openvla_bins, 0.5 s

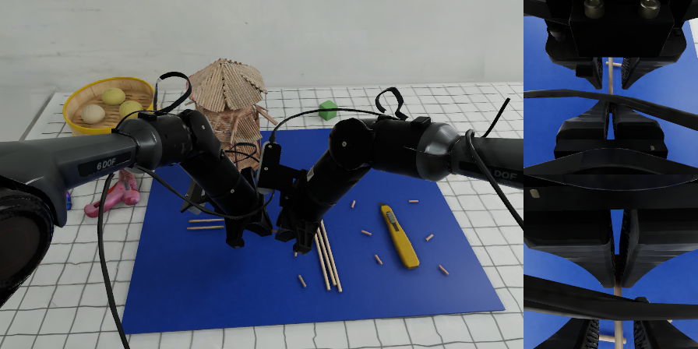R 36 93 540, -38 59 71, 11 -73 67, 19. L 3 92 548, 49 64 60, -11 73 -68, 2. Camera 535, 0 -66 -75

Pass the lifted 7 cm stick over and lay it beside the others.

137 123 123 127 144 139 51 122 128 129 128 127 126 0
